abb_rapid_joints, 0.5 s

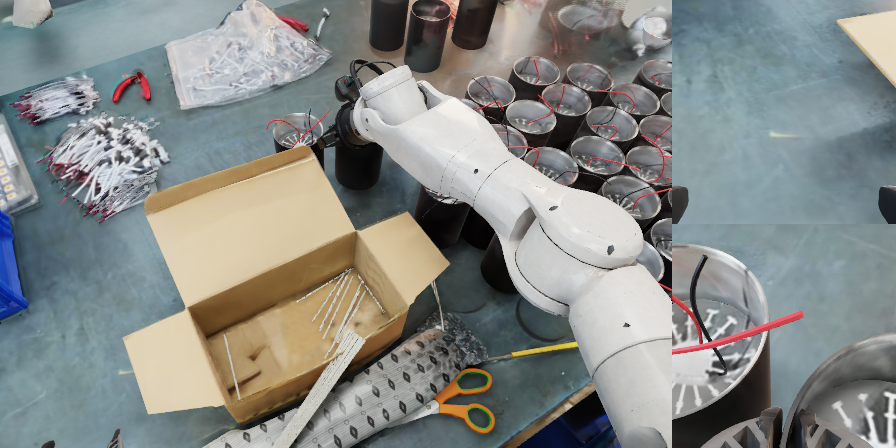R joints -14 -68 17 -36 72 44 -2, 725 -212 155, 64 12 -76, 20 -98 2, 7. L joints 117 -81 -124 -133 7 50 -50, 349 311 135, 77 -19 -61, -24 -97 0, 82. Camera 113 46 828, 52 -22 -83, -38 -92 0
T_ROB_R: MoveAbsJ [-14.3,-67.9,16.7,-36.2,71.8,43.8,-1.7], vmax, fine, tool0;
T_ROB_R: g_MoveTo 7.1;
T_ROB_L: MoveAbsJ [117.5,-80.6,-123.6,-133.4,6.5,50.4,-50.0], vmax, fine, tool0;
T_ROB_L: g_MoveTo 82.4;

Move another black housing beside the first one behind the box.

T_ROB_R: MoveAbsJ [-16.0,-68.3,15.7,-36.4,70.8,41.5,-3.1], vmax, fine, tool0;
T_ROB_R: g_MoveTo 0.0;
